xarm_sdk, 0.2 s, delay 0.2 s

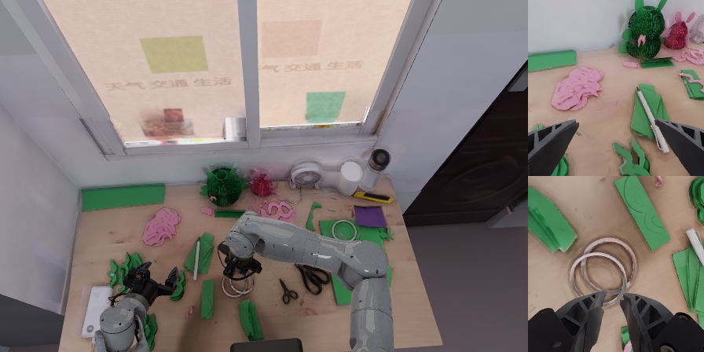R 351 71 77, -11 17 -98, 57 82 8, 21. L 357 304 119, 77 -23 -59, -27 -96 3, 79. Camera 20 5 1246, 50 -3 -87, -6 -100 0
right.set_servo_cartesian([350.6, 70.9, 77.2, 175.4, -11.0, 146.3])
right.set_gripper_position(223)
left.set_servo_cartesian([357.2, 303.7, 119.0, 177.5, -53.7, -13.6])
left.set_gripper_position(850)

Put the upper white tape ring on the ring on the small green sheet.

right.set_servo_cartesian([351.3, 81.6, 76.6, 174.9, -6.4, 158.0])
right.set_gripper_position(218)
